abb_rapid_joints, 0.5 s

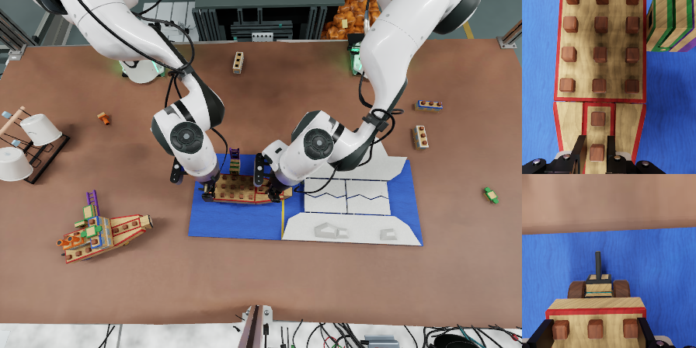R joints 28 35 6 -91 -6 126 131, 578 -147 113, 1 -4 -100, -100 6 -1, 78. L joints -23 42 -18 -87 -2 138 60, 589 42 111, 0 -30 -95, -100 5 -2, 22. Camera 826 30 936, -33 -2 -94, 0 100 -2
T_ROB_R: MoveAbsJ [28.3,35.2,6.1,-91.4,-6.0,126.3,131.0], vmax, fine, tool0;
T_ROB_R: g_MoveTo 77.7;
T_ROB_L: MoveAbsJ [-22.6,42.5,-17.5,-86.9,-2.3,138.4,59.6], vmax, fine, tool0;
T_ROB_L: g_MoveTo 21.9;

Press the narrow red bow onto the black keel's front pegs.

T_ROB_R: MoveAbsJ [28.3,35.2,6.0,-91.4,-6.0,126.1,131.0], vmax, fine, tool0;
T_ROB_R: g_MoveTo 37.9;
T_ROB_L: MoveAbsJ [-22.8,42.0,-17.3,-87.1,-2.3,138.1,59.5], vmax, fine, tool0;
T_ROB_L: g_MoveTo 22.4;
